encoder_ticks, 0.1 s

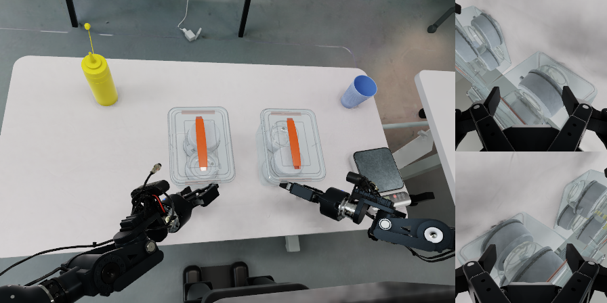R joints 32 -38 4 93 -66 -11 -3, 326 -119 76, 53 60 -60, -4 72 69, 87. L joints -19 32 -18 -90 77 7 5, 325 118 79, 57 -58 -58, 2 72 -70, 87. Camera 138 200 851, 34 -18 -92, -7 -98 17
2417,1621,2097,3111,1299,1923,2015,87,1837,2409,1841,1025,2923,2131,2103,87

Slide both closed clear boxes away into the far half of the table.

2448,1642,2112,3057,1319,1961,2030,87,1797,2392,1827,1081,2905,2092,2078,87
